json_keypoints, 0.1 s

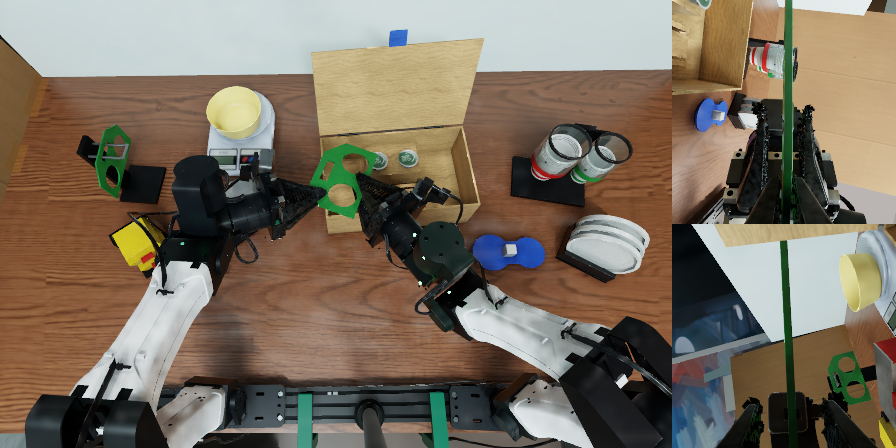R 348 12 220, 80 59 -4, -16 16 -97, 24. L 323 77 234, 35 -91 -21, 16 -16 97, 3. Camera 64 34 799, 35 3 -94, 1 -100 -3
{"right": {"points": [251.6, -59.0, 224.5, 351.5, 8.8, 241.6, 344.4, 15.8, 198.6]}, "left": {"points": [281.0, 186.9, 259.1, 325.2, 75.5, 245.5, 321.4, 79.1, 223.3]}}

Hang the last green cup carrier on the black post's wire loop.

{"right": {"points": [251.8, -59.0, 224.6, 351.9, 8.8, 242.1, 344.5, 16.0, 198.0]}, "left": {"points": [279.7, 194.9, 260.6, 324.0, 83.9, 245.7, 320.9, 87.1, 226.2]}}
